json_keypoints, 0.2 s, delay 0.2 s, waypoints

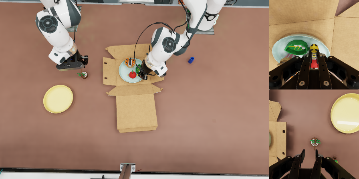R 430 -301 124, 0 0 -100, 15 -99 0, 36. L 440 58 44, -1 -32 -95, 100 -1 -1, 13. Camera 838 29 927, -32 -1 -95, -2 100 0
{"right": {"points": [430.5, -300.6, 244.2, 425.9, -273.2, 124.1, 434.6, -328.7, 124.2]}, "left": {"points": [441.5, 96.6, 157.2, 456.9, 57.9, 43.5, 423.5, 58.4, 43.7]}}

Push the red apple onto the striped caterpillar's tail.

{"right": {"points": [430.9, -315.4, 250.5, 429.7, -287.9, 130.5, 432.8, -343.4, 130.6]}, "left": {"points": [446.8, 80.4, 154.3, 456.3, 53.7, 37.3, 436.3, 53.9, 37.3]}}
